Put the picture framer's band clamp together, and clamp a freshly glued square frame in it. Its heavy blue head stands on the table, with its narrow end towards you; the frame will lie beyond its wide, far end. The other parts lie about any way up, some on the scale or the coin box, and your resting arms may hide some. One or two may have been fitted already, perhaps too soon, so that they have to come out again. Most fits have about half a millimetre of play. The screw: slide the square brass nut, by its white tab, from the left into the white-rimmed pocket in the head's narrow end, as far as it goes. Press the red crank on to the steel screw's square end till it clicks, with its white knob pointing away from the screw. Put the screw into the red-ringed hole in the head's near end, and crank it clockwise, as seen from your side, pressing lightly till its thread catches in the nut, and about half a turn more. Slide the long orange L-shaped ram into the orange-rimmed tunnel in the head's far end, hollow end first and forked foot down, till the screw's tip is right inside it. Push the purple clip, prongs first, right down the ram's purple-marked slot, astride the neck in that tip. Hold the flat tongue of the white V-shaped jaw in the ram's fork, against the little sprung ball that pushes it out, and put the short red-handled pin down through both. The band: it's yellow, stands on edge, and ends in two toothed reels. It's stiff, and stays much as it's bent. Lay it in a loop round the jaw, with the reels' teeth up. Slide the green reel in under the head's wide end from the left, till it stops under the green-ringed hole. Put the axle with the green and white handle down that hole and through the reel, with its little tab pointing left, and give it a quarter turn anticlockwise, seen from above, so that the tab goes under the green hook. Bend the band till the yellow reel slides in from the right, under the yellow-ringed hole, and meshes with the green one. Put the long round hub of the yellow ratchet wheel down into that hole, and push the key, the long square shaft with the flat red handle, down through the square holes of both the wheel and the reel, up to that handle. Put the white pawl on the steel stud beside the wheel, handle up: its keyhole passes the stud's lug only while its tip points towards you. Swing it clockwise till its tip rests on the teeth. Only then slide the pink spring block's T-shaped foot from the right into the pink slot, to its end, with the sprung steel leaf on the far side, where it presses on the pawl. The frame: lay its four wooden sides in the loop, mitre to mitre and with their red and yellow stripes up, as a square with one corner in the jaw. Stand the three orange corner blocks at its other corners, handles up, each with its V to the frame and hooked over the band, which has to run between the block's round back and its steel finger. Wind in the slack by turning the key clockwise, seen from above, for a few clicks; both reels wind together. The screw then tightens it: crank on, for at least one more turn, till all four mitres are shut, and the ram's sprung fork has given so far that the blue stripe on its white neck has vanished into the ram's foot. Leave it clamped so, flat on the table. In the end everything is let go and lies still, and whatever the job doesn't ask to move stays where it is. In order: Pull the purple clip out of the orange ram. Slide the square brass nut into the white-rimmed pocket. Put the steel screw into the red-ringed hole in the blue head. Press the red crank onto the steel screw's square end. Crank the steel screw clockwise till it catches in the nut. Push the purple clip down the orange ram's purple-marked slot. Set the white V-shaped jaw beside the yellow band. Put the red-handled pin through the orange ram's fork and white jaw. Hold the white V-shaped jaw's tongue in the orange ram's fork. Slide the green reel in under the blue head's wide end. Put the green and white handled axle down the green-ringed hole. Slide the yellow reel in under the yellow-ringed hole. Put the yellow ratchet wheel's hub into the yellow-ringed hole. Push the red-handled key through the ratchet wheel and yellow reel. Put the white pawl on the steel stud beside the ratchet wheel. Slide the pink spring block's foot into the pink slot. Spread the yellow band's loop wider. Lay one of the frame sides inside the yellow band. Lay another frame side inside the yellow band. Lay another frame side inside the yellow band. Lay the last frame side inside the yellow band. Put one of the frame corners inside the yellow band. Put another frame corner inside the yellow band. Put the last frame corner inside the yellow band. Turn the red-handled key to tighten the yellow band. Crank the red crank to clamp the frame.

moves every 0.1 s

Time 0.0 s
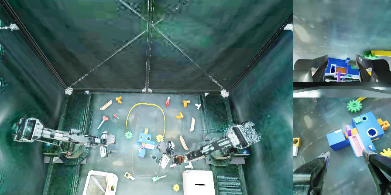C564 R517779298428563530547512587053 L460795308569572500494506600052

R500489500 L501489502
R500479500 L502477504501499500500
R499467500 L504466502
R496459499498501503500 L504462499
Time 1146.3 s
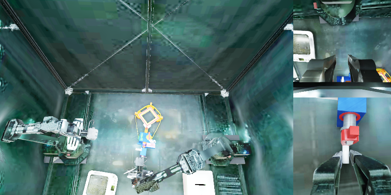C564 R499803280509581558600493494009 L422740308511599500509499600021

L502506500501500503500
L502507500501500504500
R487497506500505503492 L502507500500501504500
R475494511499509506492 L502506499500501503500
R477500512500509505492 L502506499500501503500
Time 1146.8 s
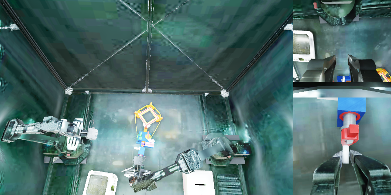C564 R494800282508582556599498489009 L422740308511599500509499600021

R488500509500505502492 L502507500501500504500
R496496505 L502507500501501504500
R502492503 L502506500500501503500
R504490503 L502506499500501503500
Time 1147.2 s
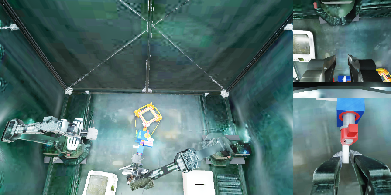C564 R492798283509582556599499486009 L422740308511599501509498600021

R507487502 L502507499500501504500
R510481501 L502507500501500504500
R509476500 L502506500501501503500
R506469498499500506492 L502506500500501503500
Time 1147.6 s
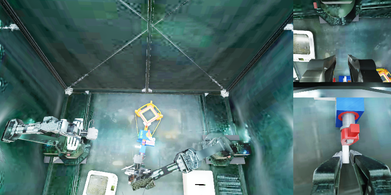C564 R497802284514580558599492486009 L422740308511599501508498600021

R503463496498500508492 L502507499500501504500
R502461497498501508492 L502507499500501504500
R500462496497501508492 L502506500501500503500
R498463496497501508492 L502506500501500503500
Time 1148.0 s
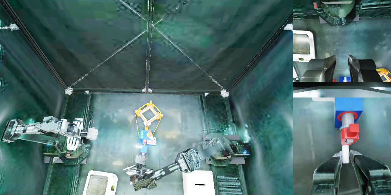C564 R499802284515580559599492486009 L422740308511599500509499600021

R496462496497501509492 L502507500500501504500
R495462496497501508492 L502507500500501504500
R495462496497500508492 L502506500500501503500
R495463496497500508492 L502506500501500503500
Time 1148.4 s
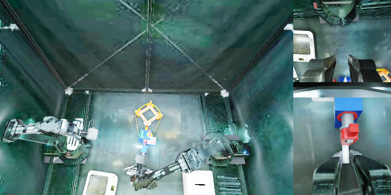C564 R500802284515580559599492486009 L422740308511599500509499600021

R495463496497500508492 L502507500501500504500
R495463496497500508492 L502507500500501504500
R495463496497500508492 L502506500500501503500
R495463496497500508492 L502506500501501503500
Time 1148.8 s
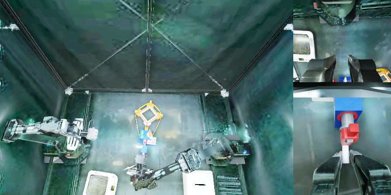C564 R500802284515580559599492486009 L422740308511599500509499600021

R494462496497500508492 L502507500501500504500
R494462496497500508492 L502507499500501504500
R495463496497500508492 L502506500500501503500
R495463496497500508492 L502506500500501503500
R494463496497501508492 L502507500501501504500
R500500500500500500492 L502507500501500504500
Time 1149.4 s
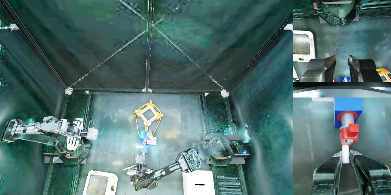C564 R500802284515580559599492486009 L422740308511599500509499600021

L502506500501500503500
L502506500500501503500
L502507499500501504500
L502507499500501504500
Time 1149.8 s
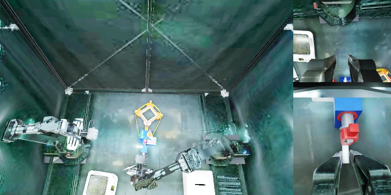C564 R500802284515580559599492486009 L422740308511599501509499600021

L502507500501500504500
L502506500501500503500
L502506500500501503500
L502507499500501504500
L502507499500501504500
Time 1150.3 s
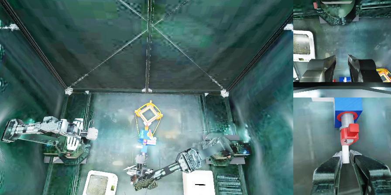C564 R500802284515580559599492486009 L422740308511599501509498600021

L502506500501501503500
L502506500501501503500
L502507500500501504500
L502507499500501504500
L502507499500501504500
L502506500501500503500
L502506500501500503500
L502507500500501504500
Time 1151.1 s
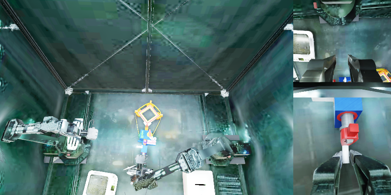C564 R500802284515580559599492486009 L422740308511599501509498600021

L502507499500501504500
L502507499500501504500
L502506500501500503500
L502506500501500503500
R500502500 L502506500500501503500
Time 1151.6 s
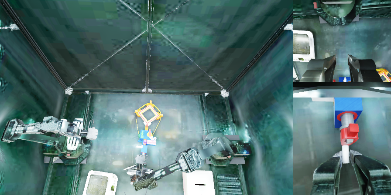C564 R500802284515580559599492486009 L422740308511599501508498600021

R500505499 L502506499500501503500
R500507499 L502506500500501503500
R500510499 L502506500501500503500
R500512499 L502506500501500503500
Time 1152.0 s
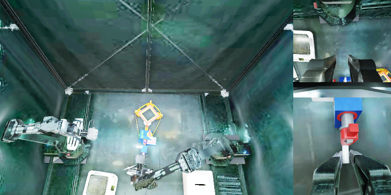C564 R500802284514580559599493486009 L422740308511599501509498600021

R501514499 L502506500500501503500
R501516498 L502506499500501503500
R502519498 L502506500500501503500
R502518498 L502506500501500503500
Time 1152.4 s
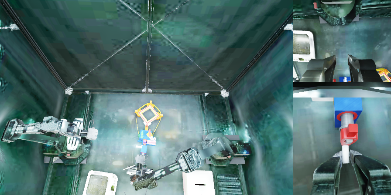C564 R499802284513580558599494485009 L422740308511599500509499600021

R503517498 L502506500501500503500
R503517498 L502506500500501503500
R503517498 L502506500500501503500
R504517498501499497492 L502506500500501503500
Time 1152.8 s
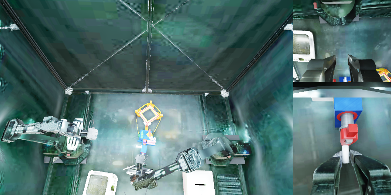C564 R499802284513580558599494485009 L422740308511599500509499600021

R504517498501499497492 L502506500501500503500
R504517498501499497492 L502506500501500503500
R504517498501499497492 L502506500500501503500
R504517498501499497492 L502506499500501503500
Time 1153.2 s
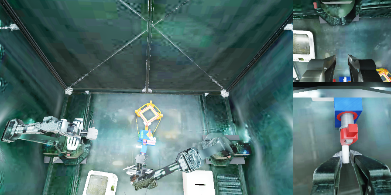C564 R499802284513580558599494485009 L422740308511599501509498600021

R504517498 L502506499500501503500
R504515498 L502506500501500503500
R503511499 L502506500501500503500
R503510498 L502506500500501503500
